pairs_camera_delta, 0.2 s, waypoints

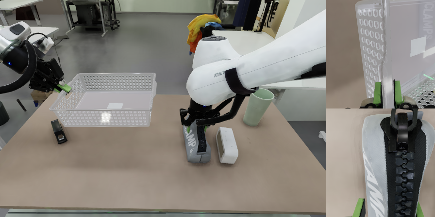R 127 83 692, -3 78 62, 100 1 3, 52. L -314 -58 579, 66 59 46, 75 -51 -43, 12. Camera 566, 2 -78 -62

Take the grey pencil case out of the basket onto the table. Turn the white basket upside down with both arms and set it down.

R: position x=+0 y=+2 z=+2 rotation rx=+0.2 ry=+0.0 rz=+0.0 grip=-39 | L: position x=+0 y=+0 z=+0 rotation rx=-0.1 ry=+0.0 rz=+0.0 grip=-12
